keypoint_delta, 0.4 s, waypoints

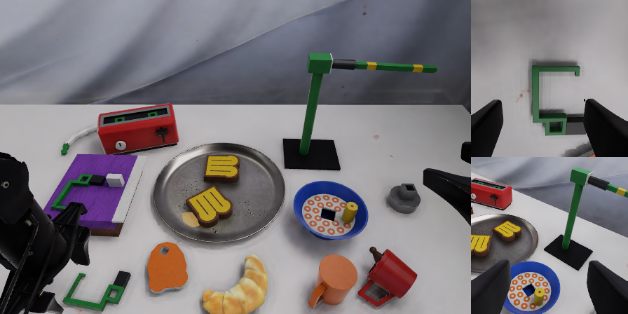R 243 252 251, -49 32 81, 84 -9 54, 60. L -247 435 208, 0 100 3, 18 -3 98, 64. Camera 497, -1 68 73, 100 1 0

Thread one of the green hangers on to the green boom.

R500500500496500498504500502 L499500497502501500501498491
